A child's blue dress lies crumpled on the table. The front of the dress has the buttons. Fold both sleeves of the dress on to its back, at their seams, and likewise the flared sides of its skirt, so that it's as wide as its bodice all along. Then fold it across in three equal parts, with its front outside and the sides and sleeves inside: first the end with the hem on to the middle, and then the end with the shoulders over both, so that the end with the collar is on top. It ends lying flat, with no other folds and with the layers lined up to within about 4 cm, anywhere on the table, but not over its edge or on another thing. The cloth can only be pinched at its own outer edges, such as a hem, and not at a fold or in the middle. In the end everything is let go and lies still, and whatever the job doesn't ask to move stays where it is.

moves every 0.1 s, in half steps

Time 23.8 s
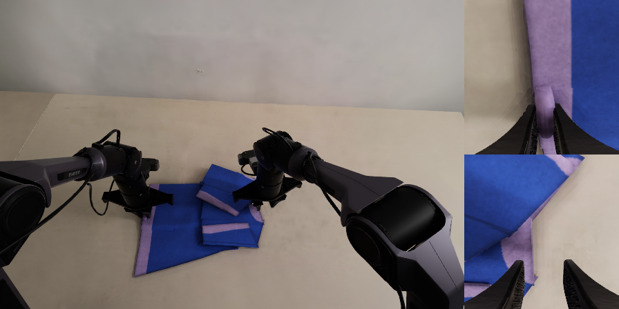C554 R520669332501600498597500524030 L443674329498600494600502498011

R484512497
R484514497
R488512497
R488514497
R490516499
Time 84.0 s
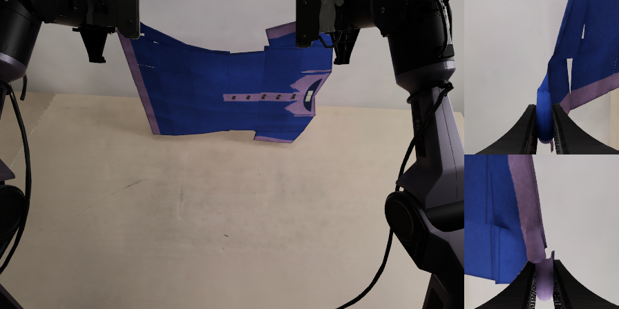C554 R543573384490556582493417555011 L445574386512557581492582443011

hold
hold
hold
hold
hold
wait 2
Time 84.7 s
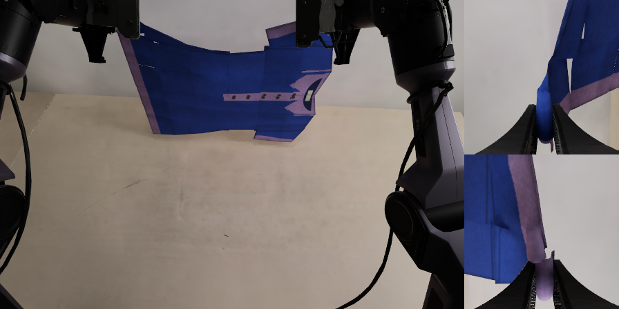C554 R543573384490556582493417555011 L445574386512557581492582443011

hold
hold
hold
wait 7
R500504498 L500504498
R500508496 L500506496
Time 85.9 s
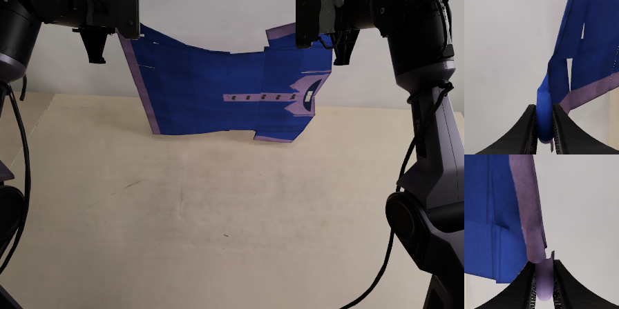C554 R543573384490556582493417556011 L445574386512558581492582443011

R501512490498500500490 L501514490498500502490
R501512484498500500490 L501516486498500502490
R500516474496500500490 L502524478496498502490
R500524468494500500490 L500532472494498500490
R499530456494500500490 L501538460494498500490
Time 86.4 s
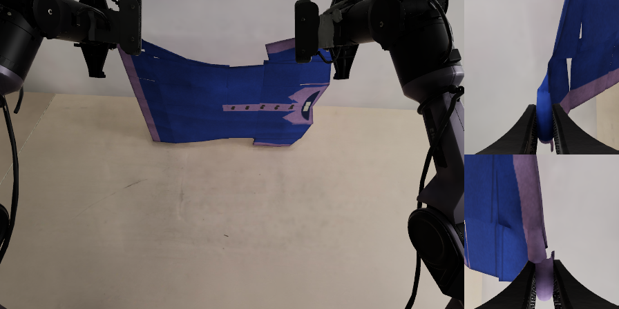C554 R543579380490561579492421560011 L445579381510562578490579439011

R498536446494500500490 L500540452494500498490
R499538432490500499490 L499542438490500501490
R498538424488500499490 L499542428486498501490
R499542412486500499490 L499546414484498501490
R499546406486500499490 L499550408484498501490
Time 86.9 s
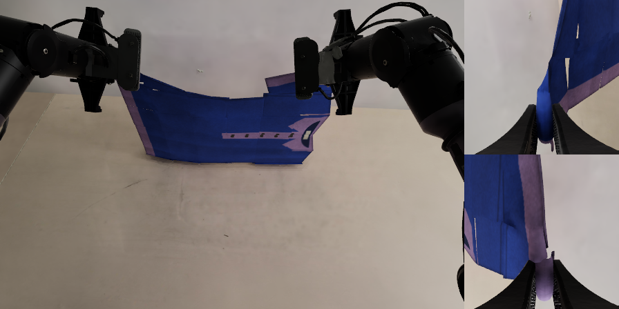C554 R543588365491569572491427568011 L445588367510568572489573433011

R499552404486500499490 L499558404482498501490
R499556404486500499490 L499564406480498502490
R497566406486500499490 L499574406476498502490
R497576406486500499490 L499584404470498504490
R497590404484502499490 L498598400464498505490
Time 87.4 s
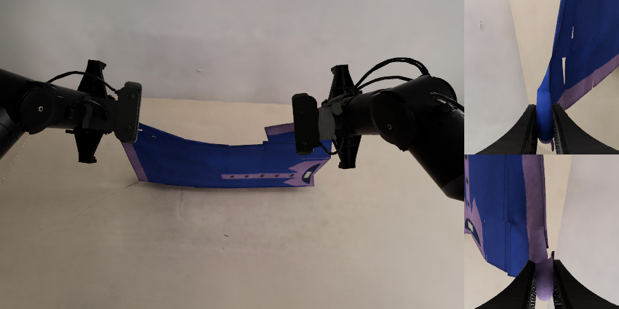C554 R542603342492578562490438578011 L445603344508579560487561422011

R495598402484502497490 L498608396462498507490
R494606398484500497490 L500616394460498507490
R494610396484500499490 L500620390458498507490
R494614396482504499490 L500620390456494505490
R492614398480508500490 L500620390456490505490
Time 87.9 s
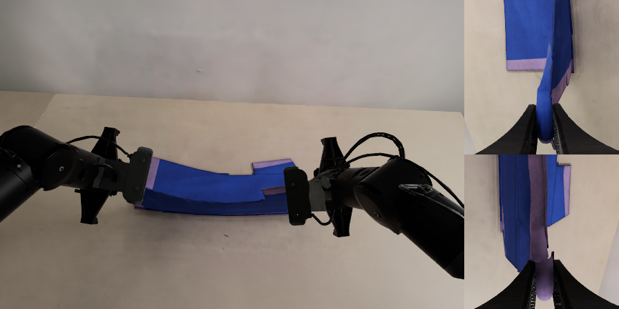C554 R541626319495586550490450586011 L445626322504593538485538409011

R492614398476512500490 L502620390452486506490
R492616398474516500490 L506622389450482506490
R493610406474516500490 L506614395450482504490
R494604416474514500490 L505610403450482504490
R493598440468512498490 L507602429444486504490
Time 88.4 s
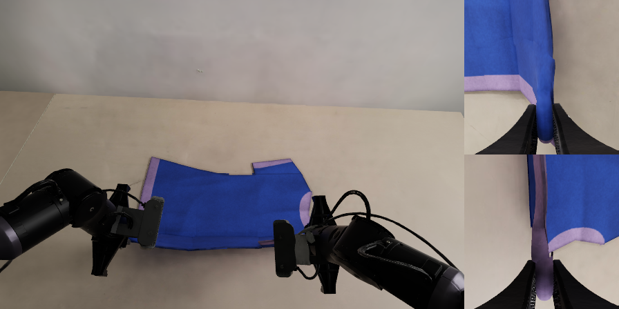C554 R540647300500594534497466594011 L446648302498600507494507400011

R493596460460510499490 L511596455438488503490
R494574504456508501490 L510570505440492503490
R499550542458504503490 L507544546444496500490
R499538562466500503490 L505534564458498499490
R501542560470500502490 L501538560468500498490
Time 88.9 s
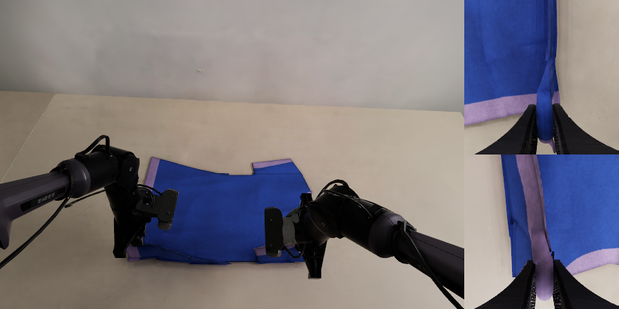C554 R538660306501599510502490599011 L448661307497596474499474403011

R505544542474498500490 L499540542478500498490
R506542530478500500490 L498536530484500497490
R505526512486500501490 L499522512488500497490
R504514498490500501490 L500512502490500499490
R503506492494500500490 L500506496492500499490
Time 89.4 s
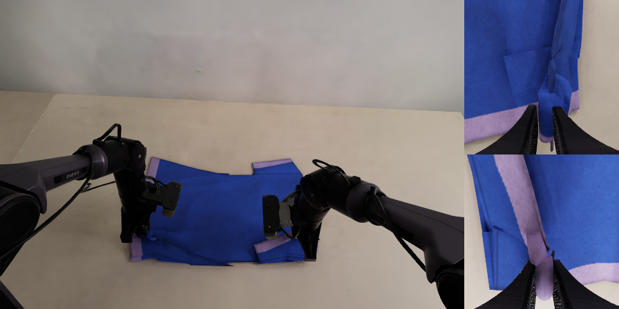C554 R538665312501600501501499600011 L448666313498595468498468405011

R503504492 L500504494492498499490
R503504492 L500502494492498499490
R503504492 L500502494492498499490
R504504494 L500502494494500500490
R502504494 L500502496
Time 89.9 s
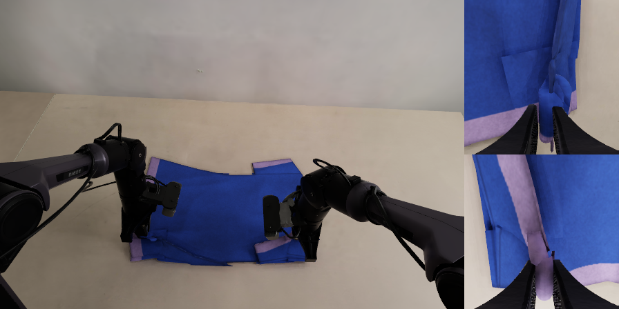C554 R539665312501600500501500600011 L448667313498594466499466406011

R502502496
hold
hold
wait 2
R501496508500500500525 L501494508504500500525
R501492518500500500525 L501490518508500499525
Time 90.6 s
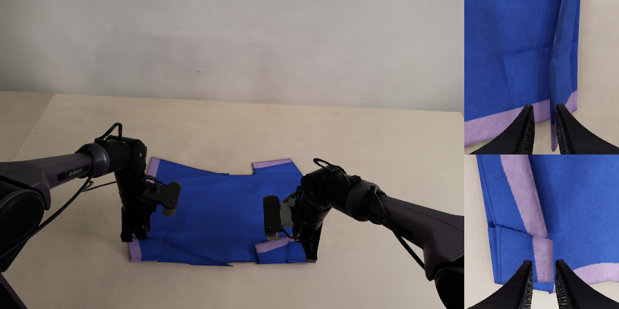C554 R539665311501600499502501600017 L448667313498594465499465406017

R499462536500500500518 L500462532520500498518
R496432550 L499436544530498498500
R485448593506494502500 L499448588534506497500
R478480628510488501500 L495472625530516498500
R473510650512484501500 L493502649526522498500
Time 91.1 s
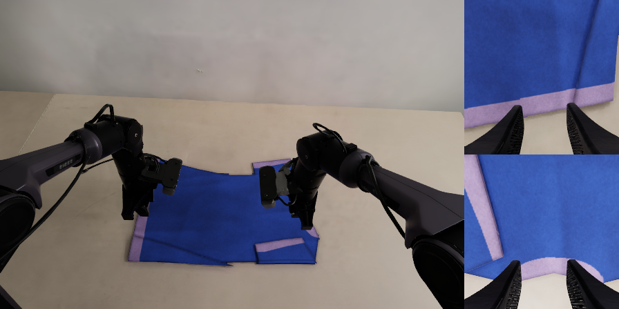C554 R536659329499600502498498600035 L449659329501599483494483402034

R474522656512482501500 L492518653522524500500
R474524658512482499500 L492526655522524500500
R474522658514482499500 L494526655524524500500
R474520658520484500500 L494524655526524500500
R476520658526484502500 L494522657528524500500
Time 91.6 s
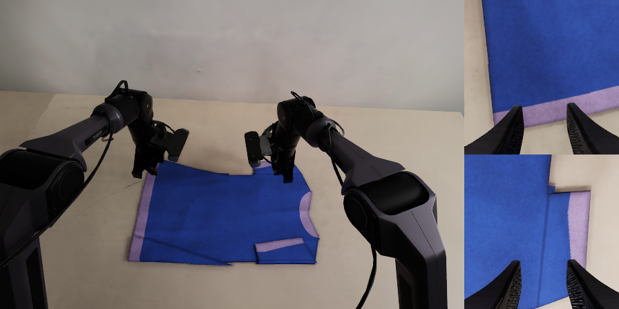C554 R529665363496599511487488599035 L449665362501600499477499403034

R488510605520488500500 L494514605520516500500
R498500552512494497500 L494504551510508501500
R503494516504496496500 L495498514
R503490508 L494496506
R500490506 L494496504
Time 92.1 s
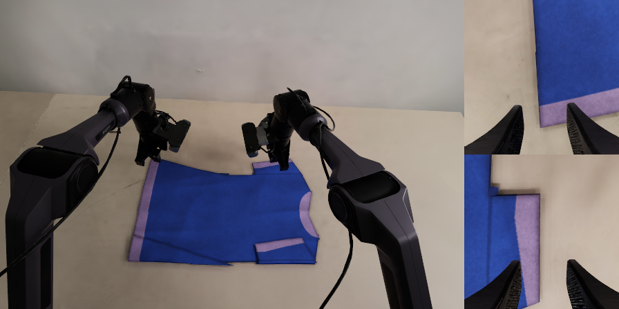C554 R528667372496599516484484597035 L449667371501600504472504404034

R500490506 L494496502
R500492506 L496496502
R500496504 L496498502
L498498502
hold
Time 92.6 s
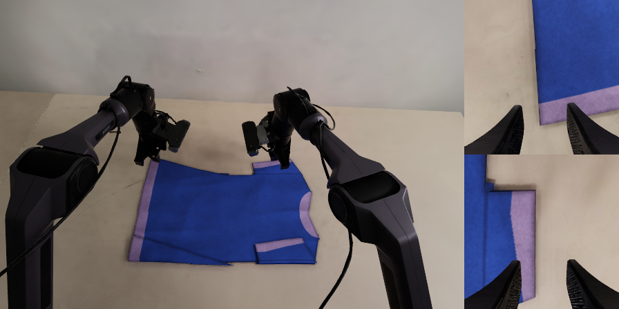C554 R528667373496598517483483597035 L448667371501600504472504404034

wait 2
R496528496496500500500 L502526506498500500500
R495556492492500501500 L503554512496500502500
R497564492492502501500 L503562512494500502500
R496556494492502501500 L502558506494500502500
R494534498496500500464 L502534506498500500465
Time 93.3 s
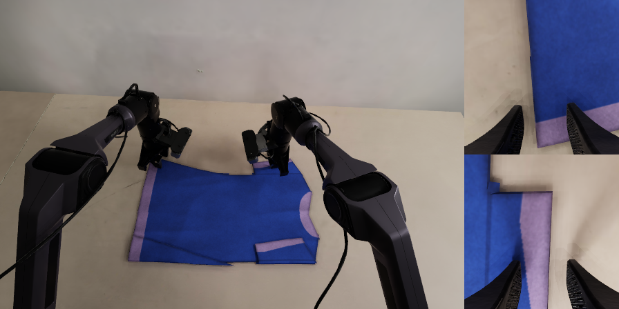C554 R529675371498599512483488598028 L447675371499600499472499404029

R494516500500500502464 L504514506502500500465
R494512500500502502479 L507510512504500500478
R496512500500502502489 L506514504500500500489
R496512498498502502489 L504510502500500500489
R498512498498502502489 L504510500500500500489
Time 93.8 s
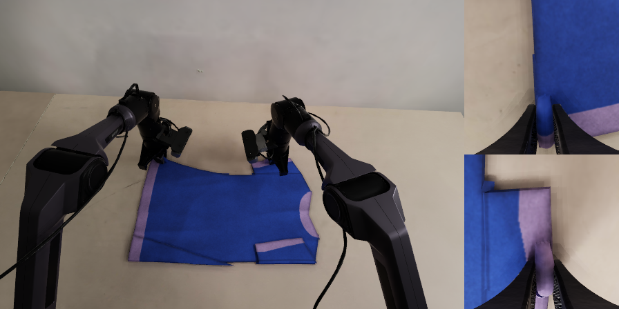C554 R529675372498599513483487598012 L448676372499600501472500404012

R498510498 L504510500
R496510496 L502510500
R498510496 L500508498
R498510494 L500508498
R500508494 L500508498
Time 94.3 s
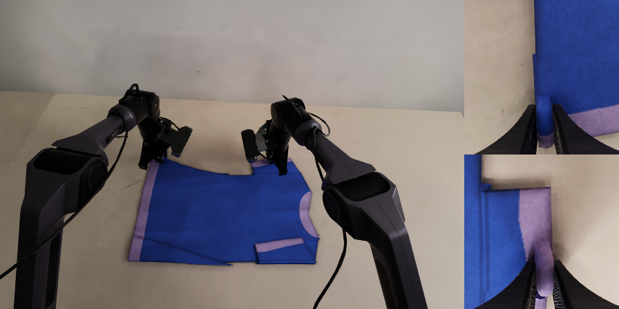C554 R528675372497599513483486598012 L448676373499600501472501404012

R502508494 L500506498
R502508494 L500506498
R502508496 L500506498
R501470490502500496509 L499466492504500504509
R503434484506500494500 L499428486511498509500
R504402476511502491500 L500396474515496513500
R500370480519502491500 L502368474523496514500
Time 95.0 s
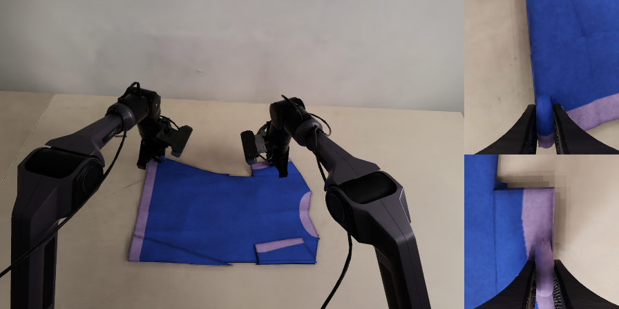C554 R528670368500599513484487598012 L447669370494600506473504404012

R502356472527506486500 L501362462528486520500
R503360462529512480500 L498370446530476526500
R506420447518524479500 L497432430520460525500
R505478437506534479500 L496490420510448521500
R508514441517530487500 L492526426527456510500
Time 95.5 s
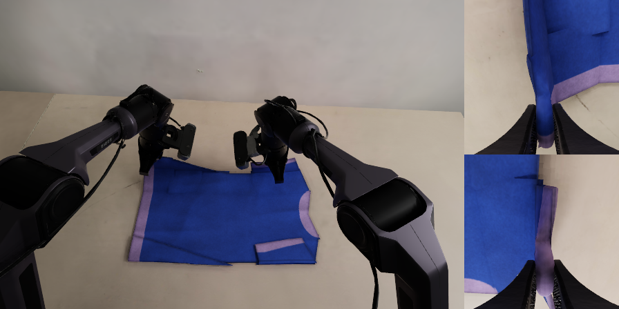C554 R528659355515597519495482598012 L447656358474596514492513401012

R508522451533522491500 L493534438550472502500
R502510476556510498500 L501522462566490497500
R495498492568502501500 L509510481572500493500
R494496498564498503500 L509506485564500491500
R492500495556498504500 L509506485555498490500
